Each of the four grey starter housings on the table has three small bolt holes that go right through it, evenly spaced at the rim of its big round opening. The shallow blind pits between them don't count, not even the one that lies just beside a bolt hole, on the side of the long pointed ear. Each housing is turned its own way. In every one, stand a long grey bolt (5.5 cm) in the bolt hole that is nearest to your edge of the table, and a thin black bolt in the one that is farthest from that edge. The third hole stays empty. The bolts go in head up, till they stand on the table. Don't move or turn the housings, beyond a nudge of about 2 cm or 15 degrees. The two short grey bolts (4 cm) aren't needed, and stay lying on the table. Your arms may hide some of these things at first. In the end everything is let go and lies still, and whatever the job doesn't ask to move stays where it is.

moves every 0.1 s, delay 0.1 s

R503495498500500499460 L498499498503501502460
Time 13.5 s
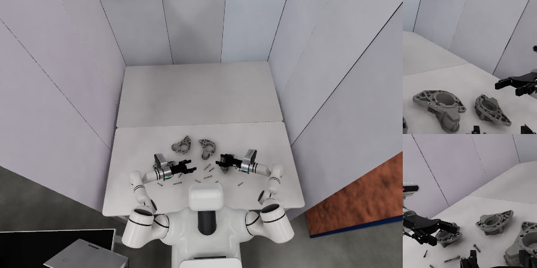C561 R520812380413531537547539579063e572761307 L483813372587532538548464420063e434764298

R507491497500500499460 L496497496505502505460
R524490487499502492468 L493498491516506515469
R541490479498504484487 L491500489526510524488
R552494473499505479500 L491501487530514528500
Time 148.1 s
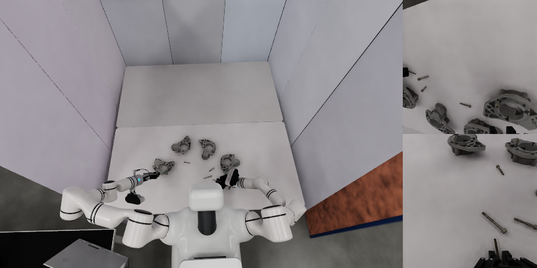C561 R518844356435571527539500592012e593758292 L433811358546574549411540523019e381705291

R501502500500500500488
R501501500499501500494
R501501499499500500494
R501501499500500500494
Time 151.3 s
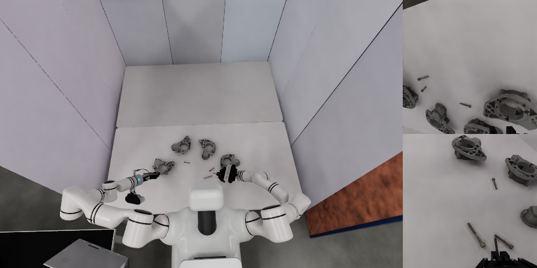C561 R519833366440574532521476595006e597752299 L433811358546574549411540523019e381705291

R494482541530472476494
R492485539529471475494
R492487539528470474494
R493490538526470472494
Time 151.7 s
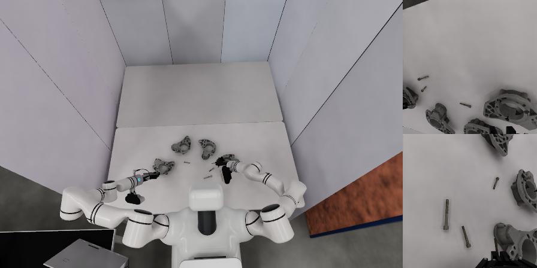C561 R517828384453577543463438569006e593747313 L433811358546574549411540523019e381705291

R492491538525470472494e479492528
R491492538523470471494e476491528
R491495536521471471494
R491494538521471469494
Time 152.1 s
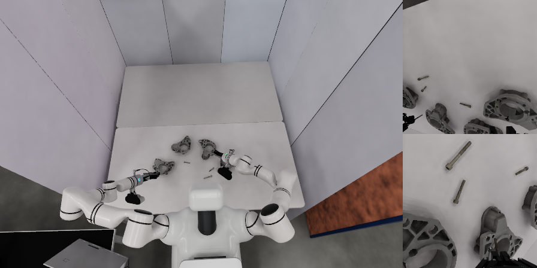C561 R516826399465578552417448522006e584743324 L433811358546574549411540523019e381705291

R490494539520471469494
R488496539517472469494
R488498541516473470494
R487499532510482481494
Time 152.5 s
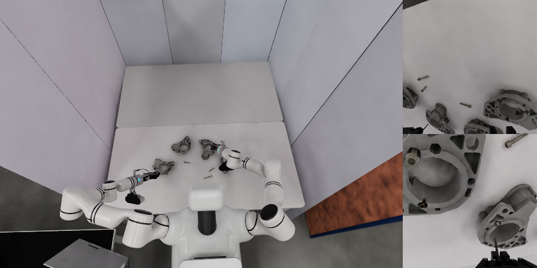C561 R515827415478575562403492475006e571738333 L433811358546574549411540523019e381705291

R487502522504492492494
R490503510501497498494
R492502502
R494502498
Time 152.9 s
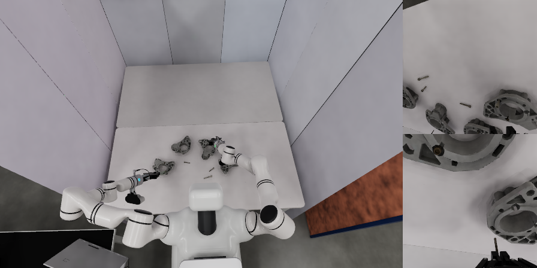C561 R512827421479574564405501468006e561736335 L433811358546574549411540523019e381705291

R497501499
R496500499
R496500499
R496500499
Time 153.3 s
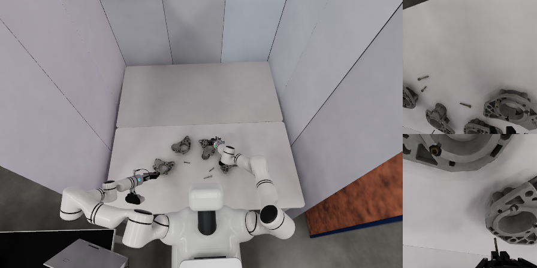C561 R512828421479574564405501468006e560736335 L433811358546574549411540523019e381705291

R498500499
hold
hold
hold
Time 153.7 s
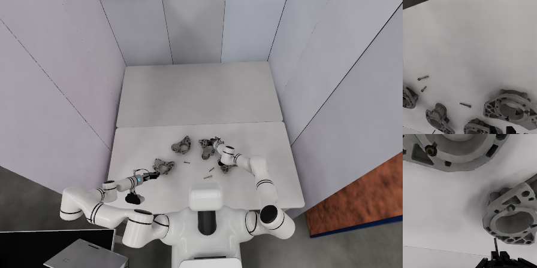C561 R512828421479574563405500468006e560736335 L433811358546574549411540523019e381705291

hold
R501501499
R501502499
R501503499
R500503500
R500503500
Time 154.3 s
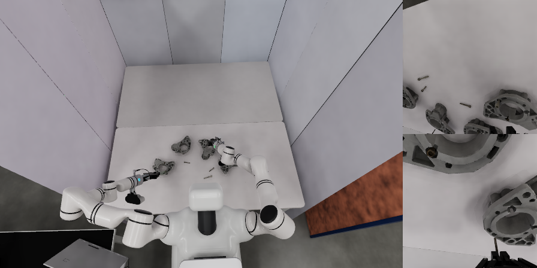C561 R512828420479574563405500468006e560736335 L433811358546574549411540523019e381705291

R500503499
R499502499
R499503499
R500503500
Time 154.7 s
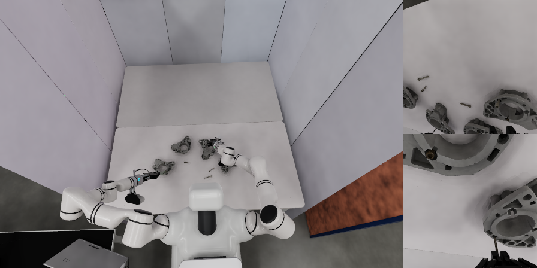C561 R512829420479574563405500468006e560737335 L433811358546574549411540523019e381705291

R500503500
R500503500
R499503499
R499502499
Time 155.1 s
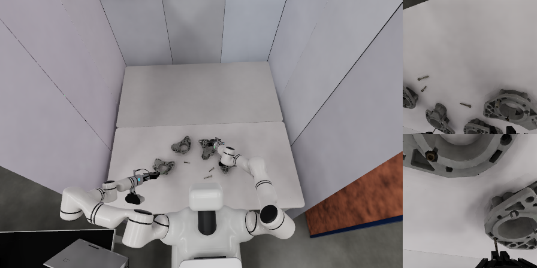C561 R512830420479574563405500468006e559738334 L433811358546574549411540523019e381705291

R499502500
R500502500
R499502499
R498501500
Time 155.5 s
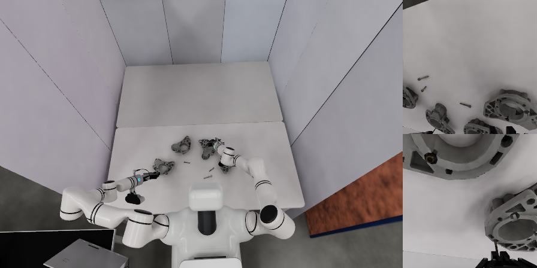C561 R512831420479574563405500468006e558738334 L433811358546574549411540523019e381705291

R499501500
R499501500
R499502500
hold
